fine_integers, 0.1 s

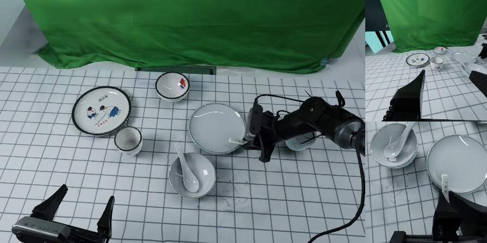R 383 -98 50, 6 47 -88, 99 -17 -2, 16. L 176 273 158, 96 -13 -25, -14 -99 -5, 99. Camera 85 63 676, 49 4 -87, 8 -100 0
38269,-9825,4954,-21102,-17726,-5138,1628,17633,27338,15836,24349,-2193,18892,9880

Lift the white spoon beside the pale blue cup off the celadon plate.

31089,-9169,3366,-20097,-18709,-5236,0,17635,27332,15849,24341,-2186,18892,9880
